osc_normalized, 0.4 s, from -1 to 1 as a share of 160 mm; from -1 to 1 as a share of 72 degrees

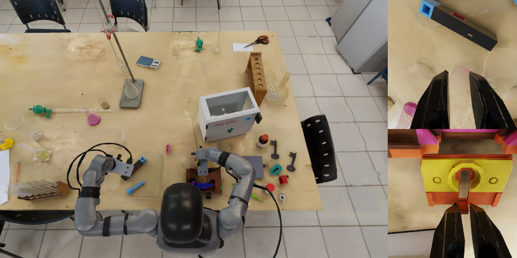R 317 -54 37, 26 0 -96, -2 100 0, 10. L 243 315 153, 26 -2 -97, -92 31 -25, 19. Camera -12 -25 1024, 44 1 -90, 0 -100 -1

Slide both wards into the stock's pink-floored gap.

[-0.014, -0.001, -0.008, 0.000, 0.000, -0.006, 1.00, 0.000, 0.000, 0.000, 0.000, 0.000, 0.000, 0.56]
